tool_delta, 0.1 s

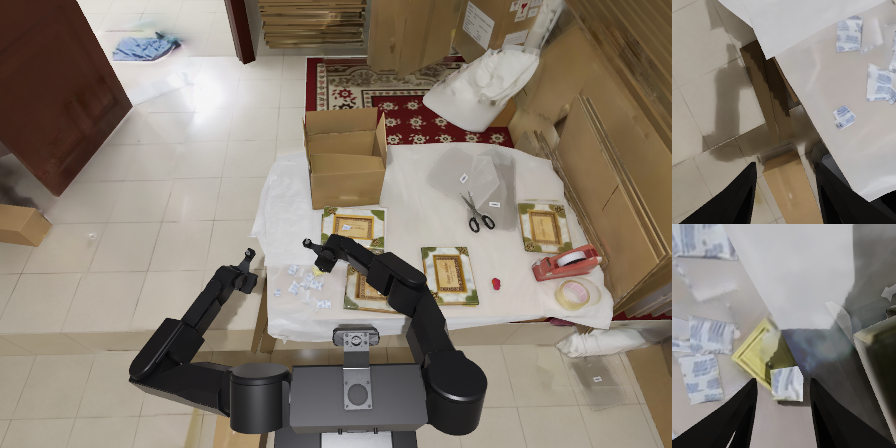R -37 1315 686, -20 98 6, 45 4 89, 38. L -296 1243 588, 17 92 36, 91 0 -42, 42. Camera 1344, 0 83 55, 100 0 0

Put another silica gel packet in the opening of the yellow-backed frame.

R498501506499500500499 L500500500500500500501
